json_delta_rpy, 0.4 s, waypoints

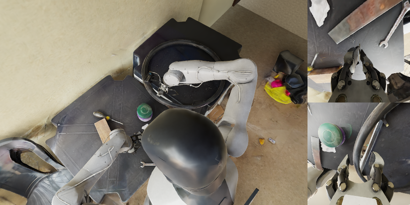R 458 -313 162, 29 13 -95, 39 -92 -1, 62. L 320 22 60, -11 -24 -97, -91 42 0, 1. Camera 59 127 1198, 32 -31 -90, -69 -72 0

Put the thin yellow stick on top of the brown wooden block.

{"right": {"position": {"x": 0.0, "y": -0.1, "z": 0.0}, "grip": 0.53}, "left": {"position": {"x": 86.0, "y": 27.7, "z": 18.0}, "rotation": {"roll": -0.3, "pitch": -0.4, "yaw": 28.8}, "grip": 0.00}}
